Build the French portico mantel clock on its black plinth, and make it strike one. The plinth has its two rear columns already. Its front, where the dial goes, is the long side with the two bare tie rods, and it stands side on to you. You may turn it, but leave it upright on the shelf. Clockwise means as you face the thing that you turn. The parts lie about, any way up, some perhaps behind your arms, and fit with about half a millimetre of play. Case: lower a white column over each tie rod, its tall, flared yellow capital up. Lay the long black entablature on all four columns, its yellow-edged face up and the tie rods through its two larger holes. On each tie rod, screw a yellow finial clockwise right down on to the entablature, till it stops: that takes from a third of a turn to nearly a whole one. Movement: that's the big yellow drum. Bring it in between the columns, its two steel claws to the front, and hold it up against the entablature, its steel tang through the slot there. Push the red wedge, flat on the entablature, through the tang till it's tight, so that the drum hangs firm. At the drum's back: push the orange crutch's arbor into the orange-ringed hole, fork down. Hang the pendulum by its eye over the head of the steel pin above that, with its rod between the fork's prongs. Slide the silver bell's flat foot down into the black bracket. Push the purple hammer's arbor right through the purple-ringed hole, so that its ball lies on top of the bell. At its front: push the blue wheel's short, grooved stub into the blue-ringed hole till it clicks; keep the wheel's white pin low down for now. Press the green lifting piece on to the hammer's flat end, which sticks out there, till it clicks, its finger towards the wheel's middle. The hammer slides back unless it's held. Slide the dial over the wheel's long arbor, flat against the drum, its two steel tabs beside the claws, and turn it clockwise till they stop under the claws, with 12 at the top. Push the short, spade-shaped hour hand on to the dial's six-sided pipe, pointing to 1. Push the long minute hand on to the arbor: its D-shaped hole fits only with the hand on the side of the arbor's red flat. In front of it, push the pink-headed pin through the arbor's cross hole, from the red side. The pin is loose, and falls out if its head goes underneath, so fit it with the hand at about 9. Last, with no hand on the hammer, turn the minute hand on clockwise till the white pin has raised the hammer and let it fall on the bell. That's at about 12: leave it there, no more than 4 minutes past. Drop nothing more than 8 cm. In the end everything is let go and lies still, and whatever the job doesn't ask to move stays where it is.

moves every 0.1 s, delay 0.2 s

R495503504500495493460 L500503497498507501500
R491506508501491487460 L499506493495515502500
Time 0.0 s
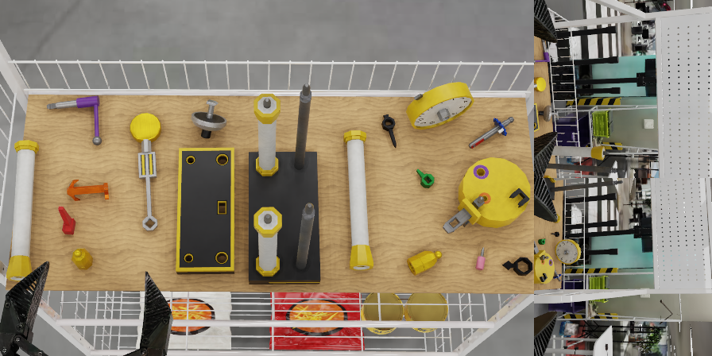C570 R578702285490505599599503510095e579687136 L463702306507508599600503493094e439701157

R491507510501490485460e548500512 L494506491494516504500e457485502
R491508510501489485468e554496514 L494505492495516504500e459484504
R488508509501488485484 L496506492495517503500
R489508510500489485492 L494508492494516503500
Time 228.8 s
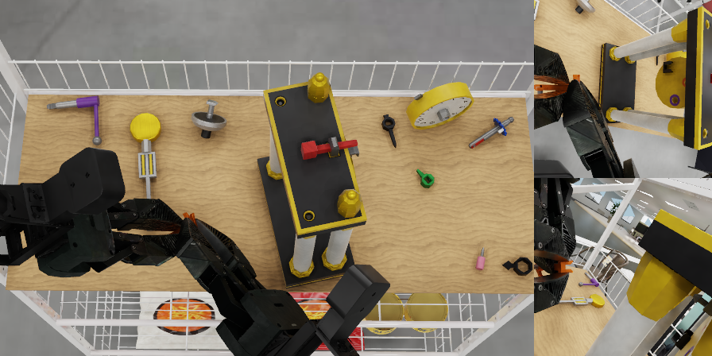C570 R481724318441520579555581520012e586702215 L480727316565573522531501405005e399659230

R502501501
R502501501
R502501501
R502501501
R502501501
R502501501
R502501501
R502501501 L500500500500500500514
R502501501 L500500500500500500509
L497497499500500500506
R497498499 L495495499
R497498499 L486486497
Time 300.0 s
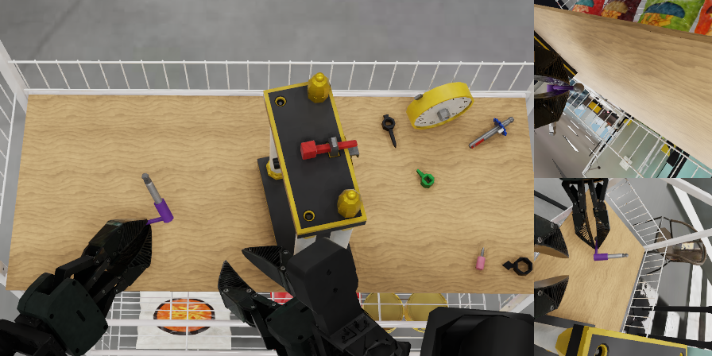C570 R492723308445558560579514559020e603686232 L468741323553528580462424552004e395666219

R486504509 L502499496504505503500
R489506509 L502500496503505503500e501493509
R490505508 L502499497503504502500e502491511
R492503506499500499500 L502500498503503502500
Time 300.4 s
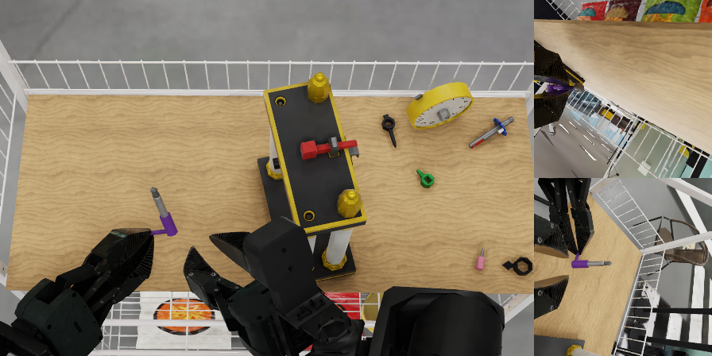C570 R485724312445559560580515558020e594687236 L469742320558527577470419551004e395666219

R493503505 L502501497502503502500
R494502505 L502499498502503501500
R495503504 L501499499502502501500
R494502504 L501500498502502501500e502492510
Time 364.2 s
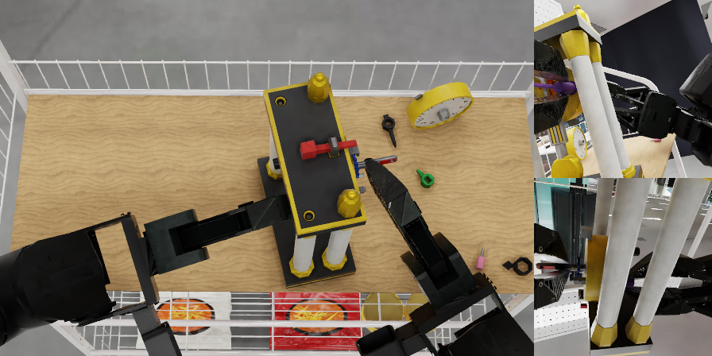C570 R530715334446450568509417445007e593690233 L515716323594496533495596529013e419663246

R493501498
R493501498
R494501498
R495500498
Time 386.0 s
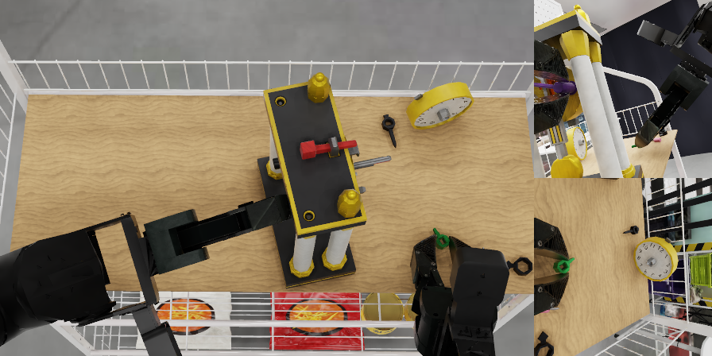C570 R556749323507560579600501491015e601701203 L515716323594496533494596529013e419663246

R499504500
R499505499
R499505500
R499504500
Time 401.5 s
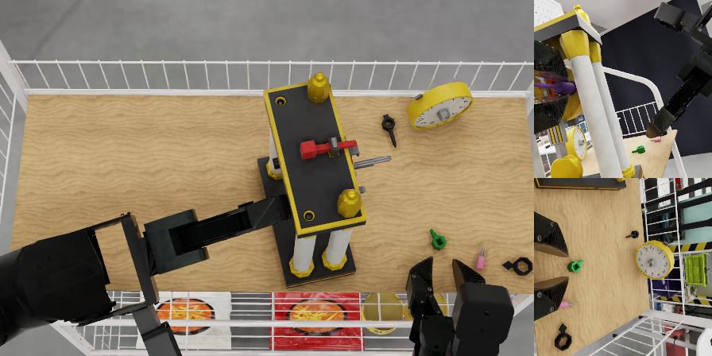C570 R555745315506558581599503490023e604700197 L515716323594496533494596529012e419663246

R490495495498510500509
R494496498499505500500
R497500502500502500500
R500503505500502500500
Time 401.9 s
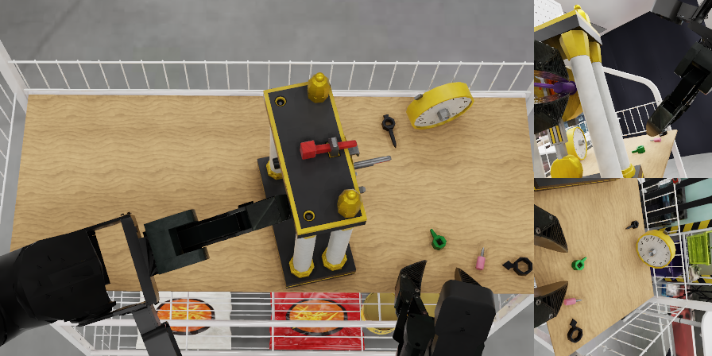C570 R554744313517560578597501478034e598703198 L515716323594496533494596529012e419663246

R500505506499503500500
R500504507499503499500
R500502505
R499501502
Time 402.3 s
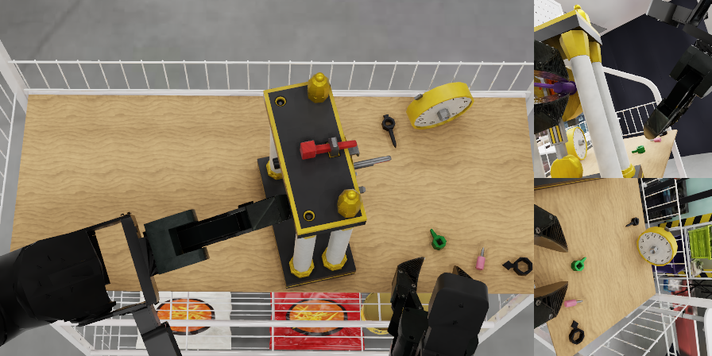C570 R554745314520561577597501474035e595704199 L515716323594496533494596529012e419663246

hold
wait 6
R502505507
R504511514501501500500
R505512515
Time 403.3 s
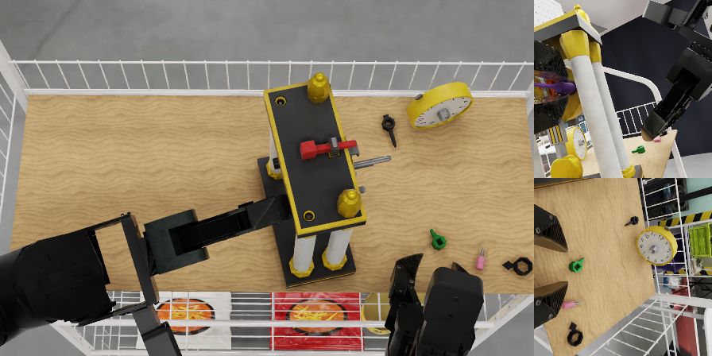C570 R554746316521561577596500473035e594704201 L515716323594496533494596529012e419663246

R504512513
R504508510
R503506507
R501504504
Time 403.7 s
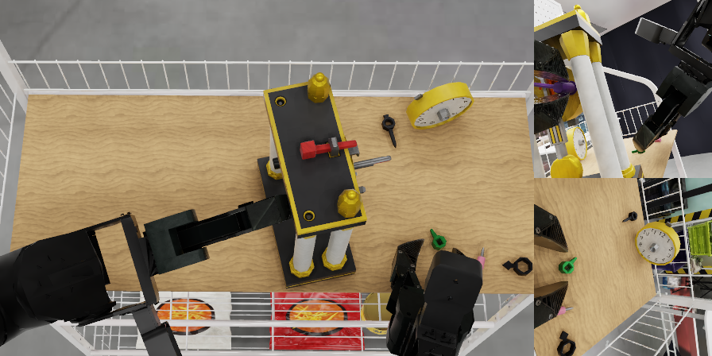C570 R555750321522560577596500472035e592704204 L515716323594496533494596529012e419663246

R501502503
R500501502
R500501502
R500501501500500501474e505498503
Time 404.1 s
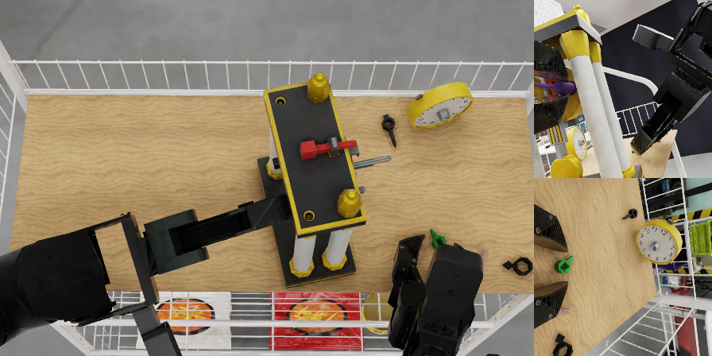C570 R556751323522560577596500472035e592704205 L515716323594496533494596529012e419663246

R500500500500500500474e505498503
R502500500500500499481
R500500500499500500493
R501501500499500500494
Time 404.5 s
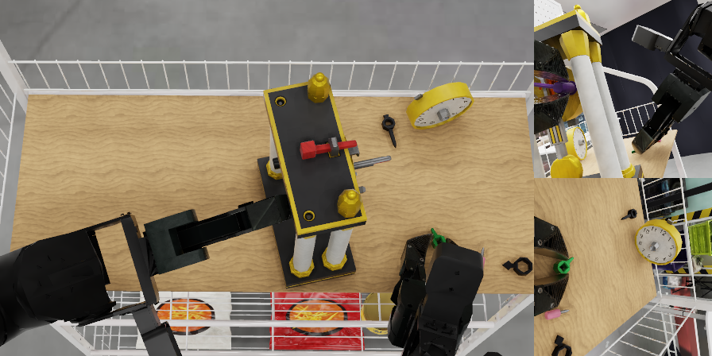C570 R555751323522560577596501472016e593703206 L515716323594496533494596529012e419663246

R501500500500500500494
R501496498
R500492496
R499483494
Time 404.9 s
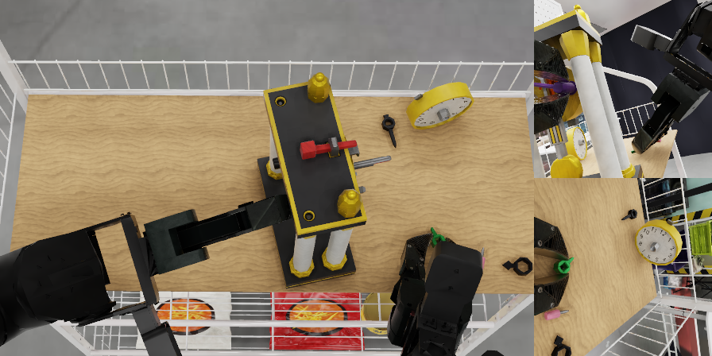C570 R555751323522560577596500472016e593703206 L515716323594496533494596529012e419663246

R499477492
R499484496
R500495499
hold
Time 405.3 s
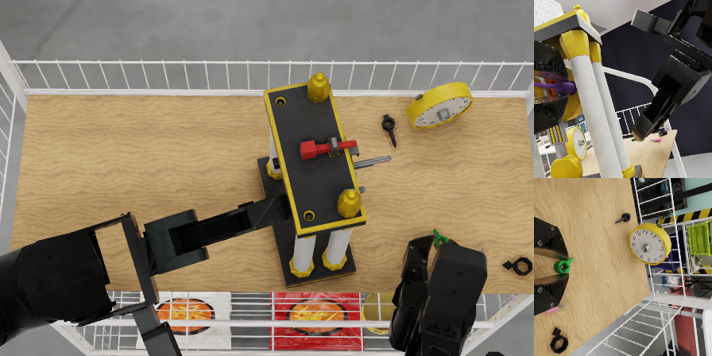C570 R555745321522560577596500472016e594703205 L515716323594496533494596529012e419663246

hold
R500489500499500503490
R498478501499500506490
R497477505499501512504
R495483505498501517500
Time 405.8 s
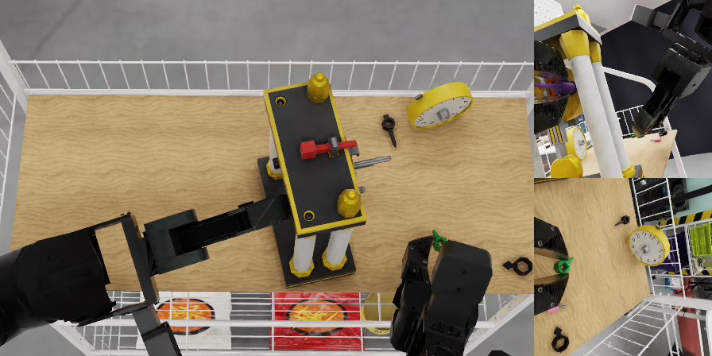C570 R554742320520562576596503473015e595703205 L515716323594496533494596529012e419663246

R495486506497502518490
R494488505497502518490
R494488506497501518504
R495488505497501518500
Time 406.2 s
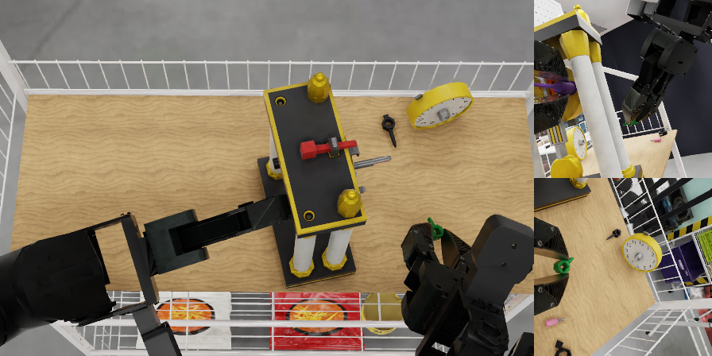C570 R551736322505569572592524470015e595702206 L515716323594496533494596529012e419663246

R496489506497502518490
R495489506497502518490
R495489506497502518504
R495489506497501518500
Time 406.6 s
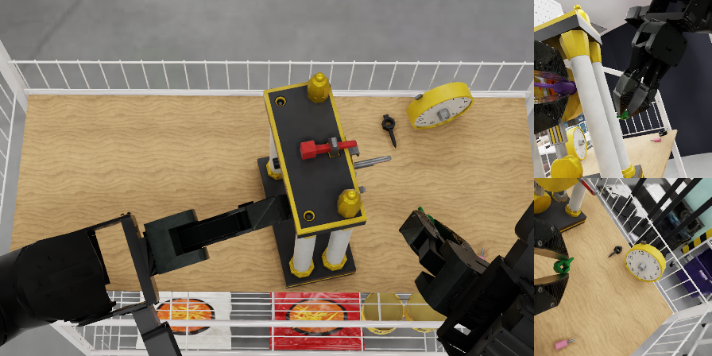C570 R548731323486572568582547467015e594702207 L515716323594496533494596529012e419663246

R495489506496501518490e505497505
R495489506496502518490e506497505
R496490506497502518504
R496491505497502518500
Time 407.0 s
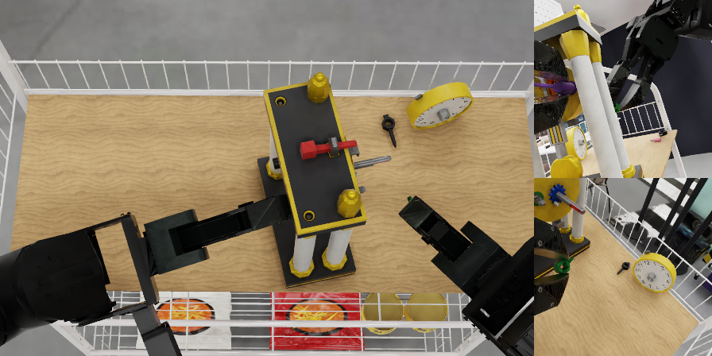C570 R544726325467570564566565463015e594702208 L515716323594496533494596529012e419663246

R496490506496502518490
R494489506496501518490
R494489506497501518504e504497503
R495490505497502518500e505497502
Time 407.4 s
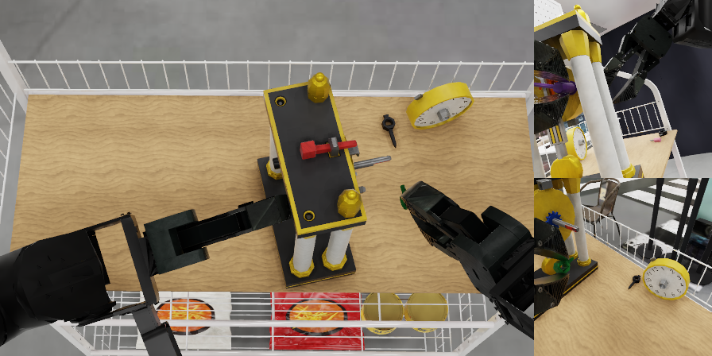C570 R541722326450563560546578457015e594702209 L515716323594496533494596529012e419663246

R495492504496502517500
R492491504496501518500
R491494503498501512500
R493499501499501504500
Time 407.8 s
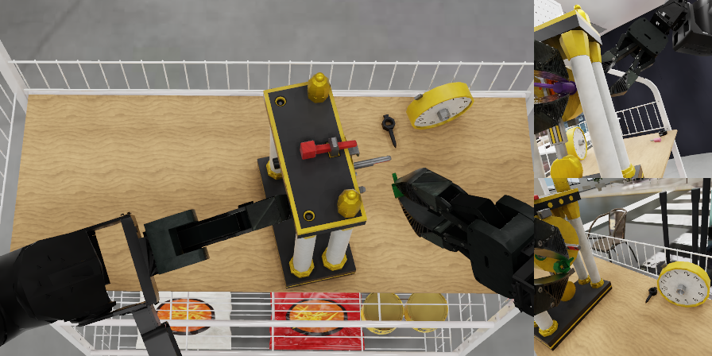C570 R538717328436550558523584452015e594701210 L515716323594496533494596529012e419663246

R492499500e507498499
R492499499500500501500e509497499
R491499498500499501500
R491499498499500502500
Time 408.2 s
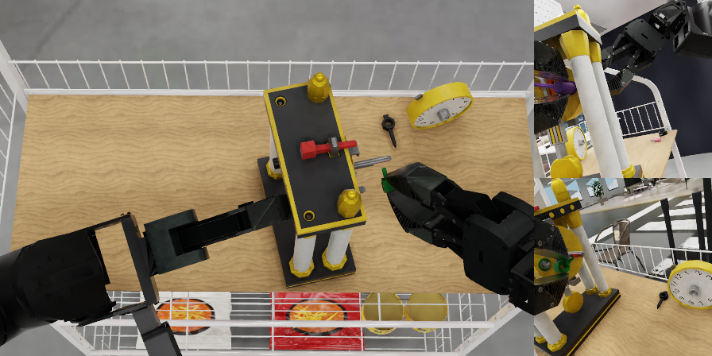C570 R535716328433547558516585450015e594701210 L515716323594496533494596529012e419663246

R492499499
R495500498e504499499
R498500499e506498500
hold
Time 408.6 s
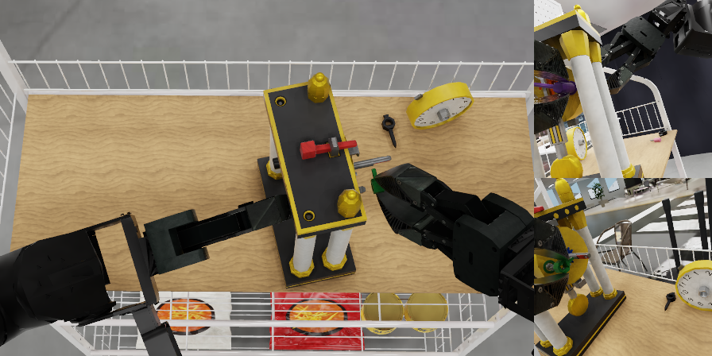C570 R532716328432546557514585449015e594702210 L515716323594496533494596529012e419663246

hold
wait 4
R499499500502499501500
R497498500503498502500
R496501499
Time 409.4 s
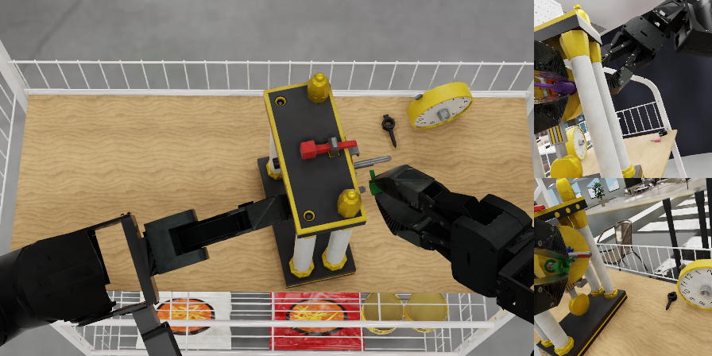C570 R532715328432545557514585450015e595701210 L515716323594496533494596529012e419663246

R494502499
R494501499
R493501498e504499499
R492501497e504499499
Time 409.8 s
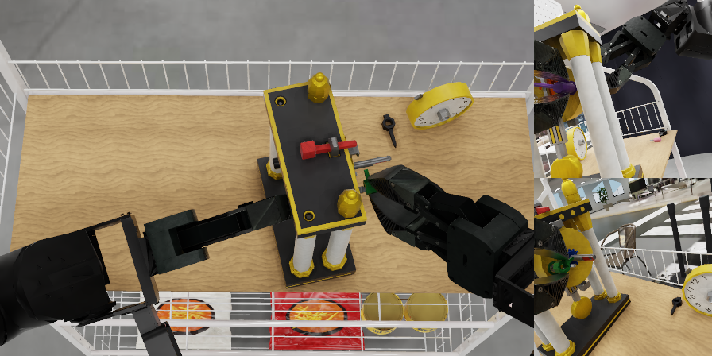C570 R530715327430543557514586452015e595701210 L515716323594496533494596529012e419663246

R491500497
R500500500
R500500500
hold
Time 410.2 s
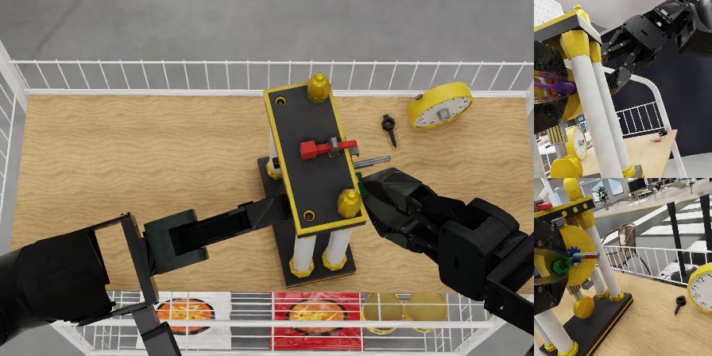C570 R528716327430544557514586451015e596701210 L515716323594496533494596529012e419663246

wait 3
R499499499
R500499499500501500500
hold
hold
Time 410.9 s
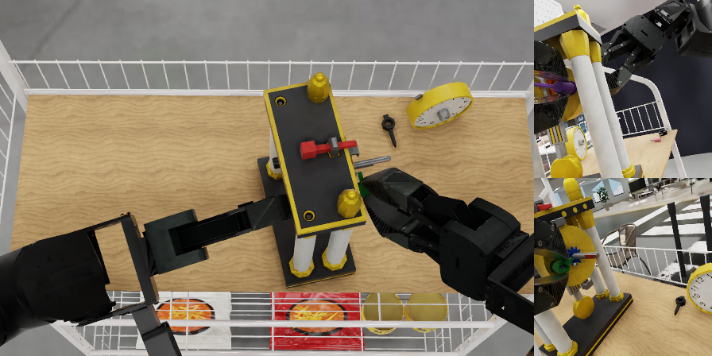C570 R529716327431543557514586451015e596701210 L515716323594496533494596529012e419663246

R498500499
R497500499
R494500498e503499500
R492500497e503499500
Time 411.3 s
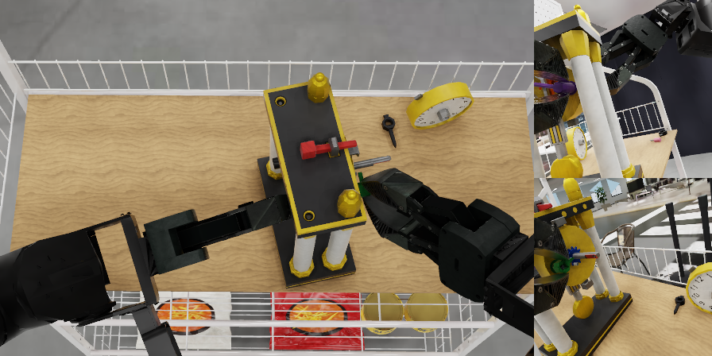C570 R529716327431544558513586451015e596701209 L515716323594496533494596529012e419663246

R492500497
R492499497
R492499497
R492499497
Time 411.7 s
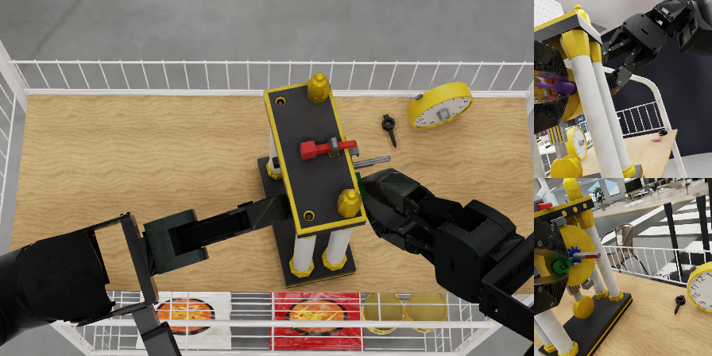C570 R528716327432544559513586451015e597701209 L515716323594496533494596529012e419663246

R492499497
R492499497
R492499497
R492499497
R492499497
R492499497
R492499497
R495499497
R498499497
R500499497
R500499498
R499500498
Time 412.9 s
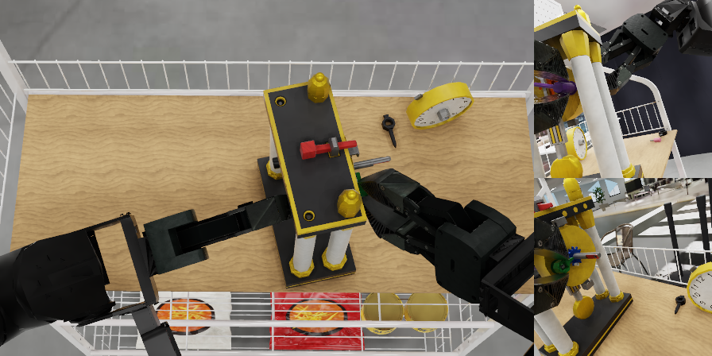C570 R528716327432544559513586451015e597701209 L515716322594496533495596529012e419663246

R497500498
R495500498
R493500497
R491500497
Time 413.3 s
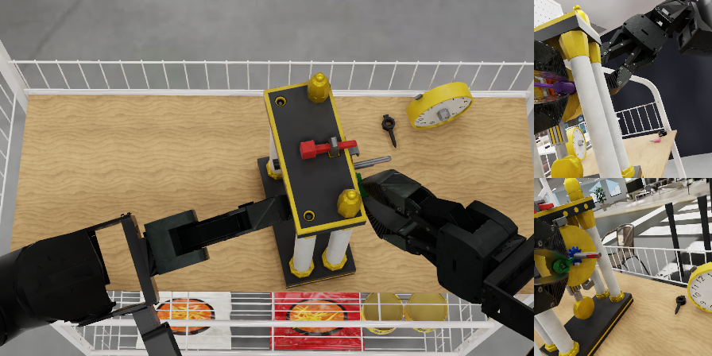C570 R528716326432544558513586451015e597701209 L515716322594495533495596529012e419663246

R491499496
R492499496
R492499496
R492499496
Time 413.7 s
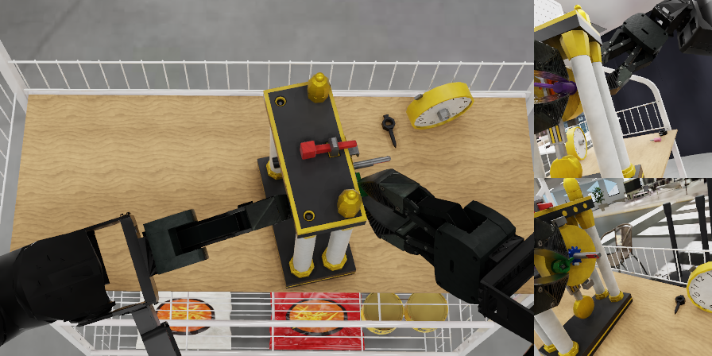C570 R528716327432544559513586451015e597701209 L515716323594496533494596529012e419663246

R492499496
R492499496
R492499496
R492499496
R495499496
R498499497499498501500
R500499497
R500500497
R499500498
R497500498
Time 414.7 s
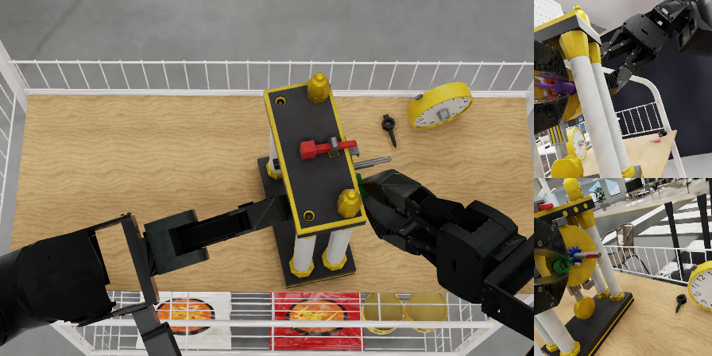C570 R528716326431544558513586450015e597701209 L515716322594495533495596529012e419663246

R495500498
R493500497
R491500496
R491500496
R492500496
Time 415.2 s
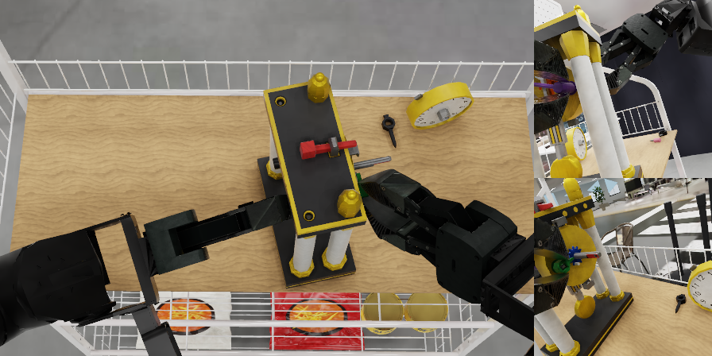C570 R528716326432544558513586450015e597701209 L515716323594496533495596529012e419663246

R492499496
R492499496
R492500496
R492500496
R492500496
R492500496
R494499496
R497499497500498502500
R497499497
R496500498
R496501497
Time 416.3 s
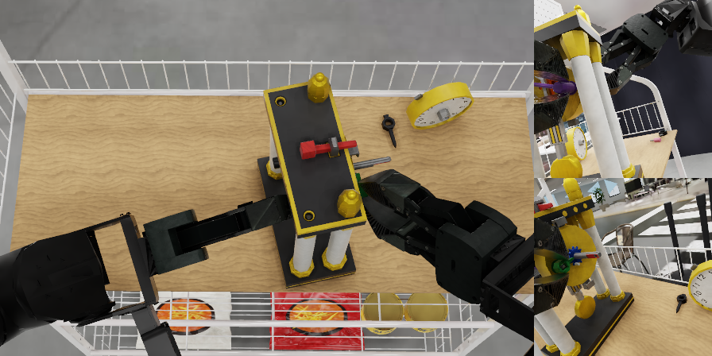C570 R528716326431544558512586450015e597701209 L515716323594496533495596529012e419663246

R497501497
R497500497
R498500496
R498499496
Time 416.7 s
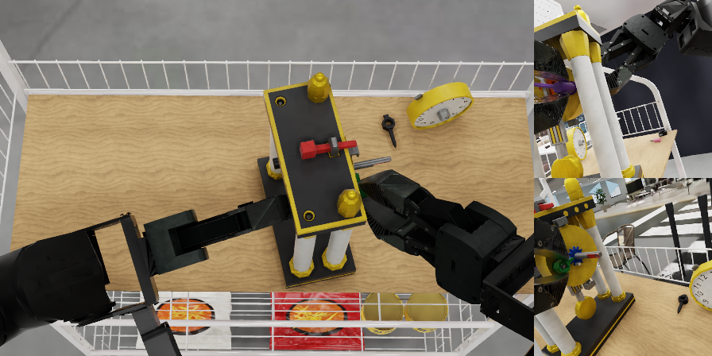C570 R528716326431543558512586450015e597701209 L515716322594495533495596529012e419663246

R497499497
R497499498
R497499499
R497500499
R497501498
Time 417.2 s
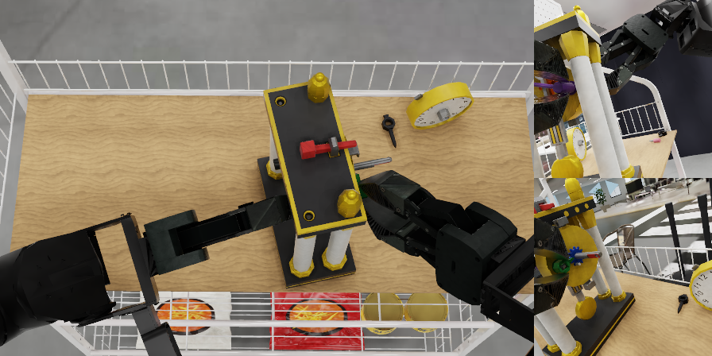C570 R528716326431543558512586450015e597701209 L515716322594495533495596529012e419663246

R497500498
R497500498
R497500498
R498500498e505498500
R498500498e505498500
R498500498
R498500498
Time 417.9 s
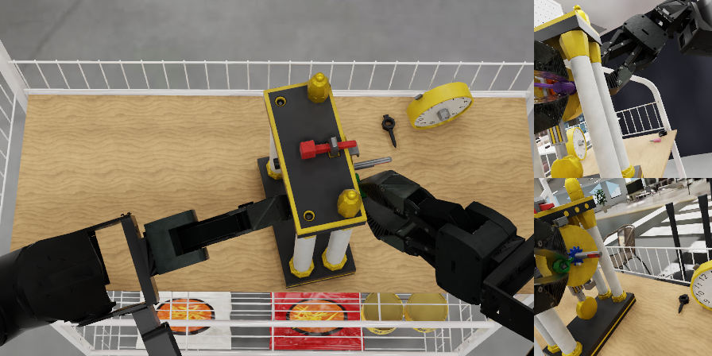C570 R528716326431543558512586450015e597701209 L515716322594495533495596529012e419663246

R498500498
R498500498
R498500498
R497500499
R496500500
R494500499
R493500498
R493500498
R494500498
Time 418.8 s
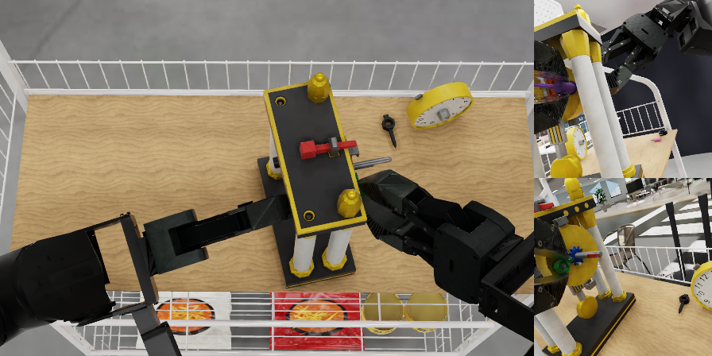C570 R527716326431543558512586450015e598700209 L515716323594496533494596529012e419663246

R494500498
R494500498
R494500498
R494500498
R494500498
R494499498
R496500498500500500514
R499500499500500500509
R503499498500500500506
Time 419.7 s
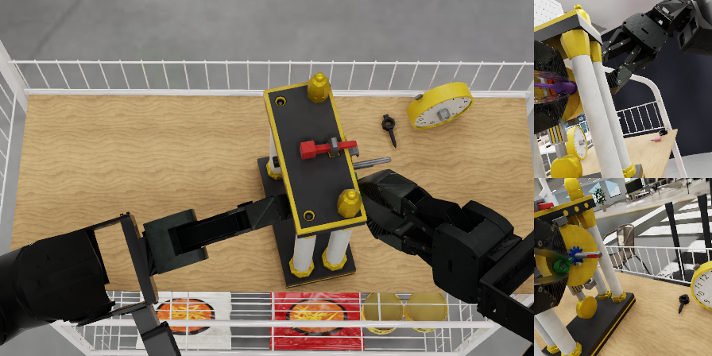C570 R527716326431543558512586450016e597701209 L515716323594496533494596529012e419663246

R506498497
R513494491 L500500500497500500490
R519491486 L500500500494500499490
R519492488 L499500500496500499514
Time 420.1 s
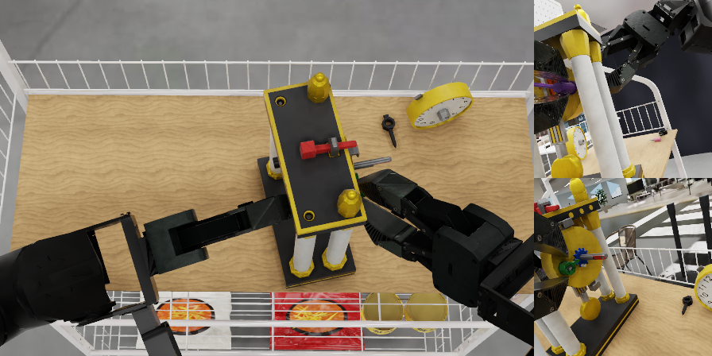C570 R527714325430543558512586451023e598701208 L515716323594496533495596528012e420663246

R515495491 L500500500499500500509
R509498495 L497500499500500500507
R505501499 L494502496
R503502501 L487503494
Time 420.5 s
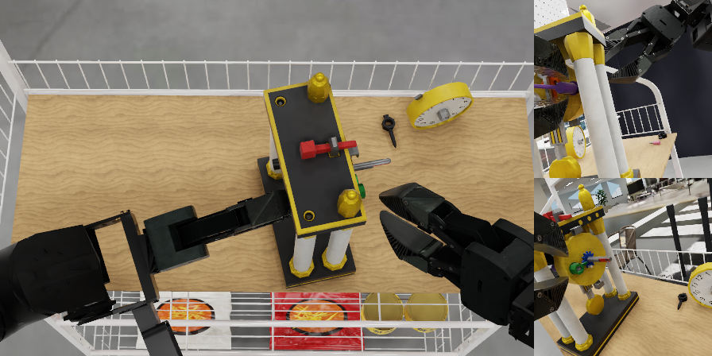C570 R533711320431543558512586451023e602700204 L515715323594496534495597524020e419663246

R504502501 L485503492
R504502501 L486504492
R503502501 L490504492
R503502501 L493504494
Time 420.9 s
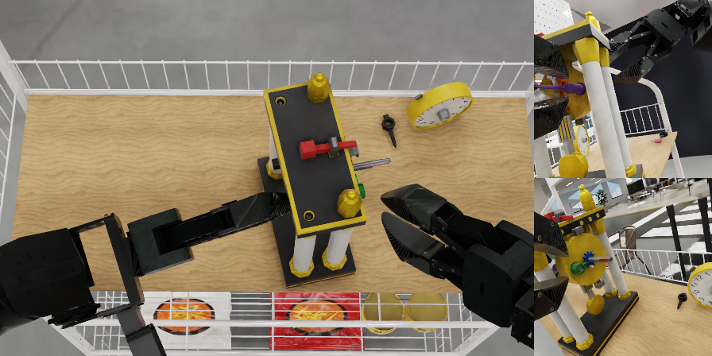C570 R533711320431543558512586451023e602700203 L511715322594496534495597524020e417663245

R503502501 L493503494
R503502501 L492503494
R503502501 L492504494
R503502501 L493504493
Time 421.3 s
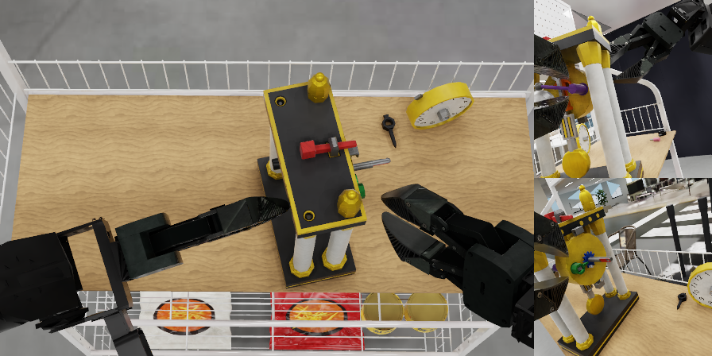C570 R533711320431543558512586451023e602700203 L508715321594496534496597524020e415662244

R502501500 L495503494
L497503495
L499503496
L499503496
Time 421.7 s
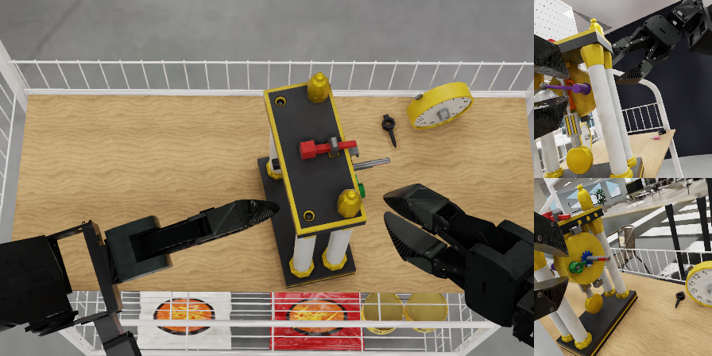C570 R534711320431543558512586450023e602700203 L506715320594496534495597524020e413662243

L499503496
L499503497
L498503497
L498503497
L499503497
L498503497
L498503497
L498503497
L498503497
L498503497
L499503498
L500502498
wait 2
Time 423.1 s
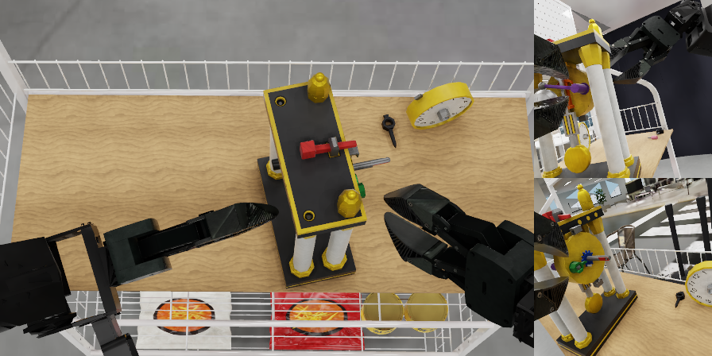C570 R534711320431543558512586450023e602700203 L505716319594496533496597524020e413662243

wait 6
R501509494493503501477 L492499496493498497500
R501517487486505502477 L484498491485495495500
R498518483484505503486 L480498489483495494500
R498518484484506503500 L483495487483495493500
R498517484484506504500 L483496489483495493500
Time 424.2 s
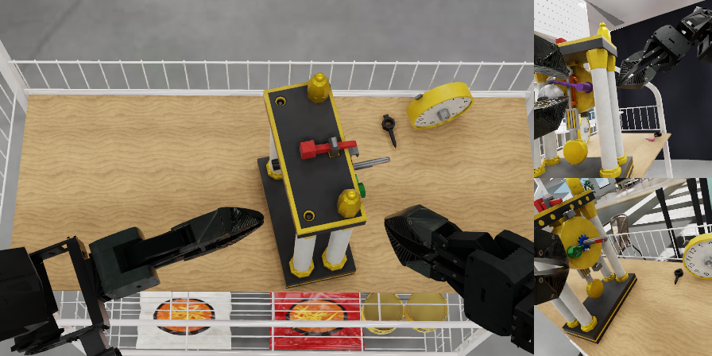C570 R535716317434551555509578438000e600701201 L500716317592497538500600510020e409661239

R498518483484505504500 L483495487483495493500
R498518485484505503500 L483496488483495494500
R498518487484506503500 L482496488483495493500
R497518494484506503500 L483496488483495493500
